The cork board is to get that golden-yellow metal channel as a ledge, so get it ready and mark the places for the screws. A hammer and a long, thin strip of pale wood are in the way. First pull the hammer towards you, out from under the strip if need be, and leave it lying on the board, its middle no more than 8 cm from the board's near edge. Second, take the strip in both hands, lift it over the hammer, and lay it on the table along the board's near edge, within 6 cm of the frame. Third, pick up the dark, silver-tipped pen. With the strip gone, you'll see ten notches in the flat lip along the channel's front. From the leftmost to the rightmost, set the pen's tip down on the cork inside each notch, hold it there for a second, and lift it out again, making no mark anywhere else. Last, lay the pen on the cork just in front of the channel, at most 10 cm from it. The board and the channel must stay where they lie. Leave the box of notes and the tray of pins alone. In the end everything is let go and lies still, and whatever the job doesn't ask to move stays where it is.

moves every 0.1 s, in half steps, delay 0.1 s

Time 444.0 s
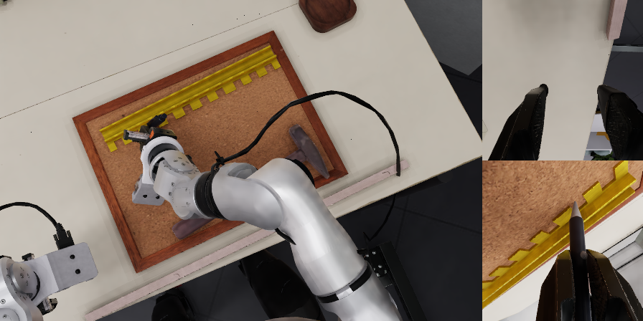C578 R460696307461572558412452501012e509633270 L429686243495600497546500411040e427632201

R496508498
R502512494
R506514492
R504514491
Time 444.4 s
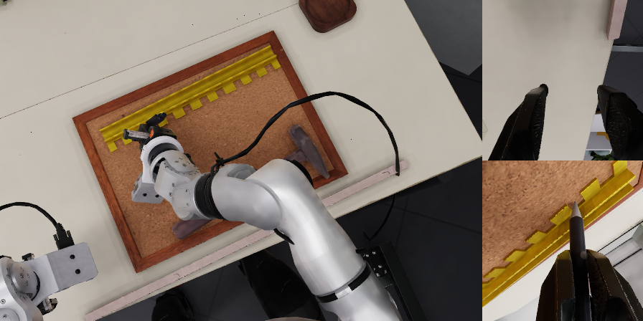C578 R460697308460569560413450499012e508634270 L429686243495600497546500411040e427632201

R504512491
R504512491
R504512491
R503512493
R503510493
R503512493
R502512490
R502512490
R504512491
R504512491
R504512491
R499498493
R493486495
R500478496
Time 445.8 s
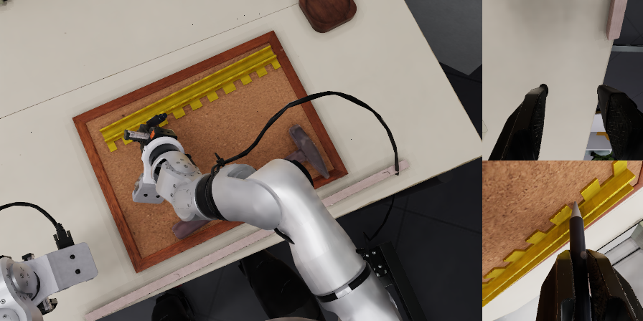C578 R460697308460569560413450499012e509633271 L429686243495600497546500411040e427632201

R502470496
R514472504
R524472515
R513476514504498506490
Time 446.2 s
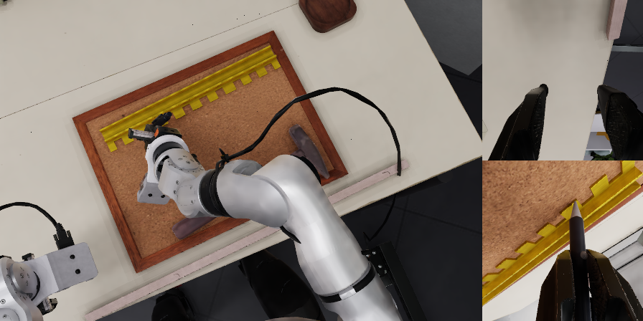C578 R463695308462573558412453501012e510630271 L429686243495600497546500411040e427632201

R510486513504496506490
R506490516504496506490
R506490516505498504490
R498496510505496504490
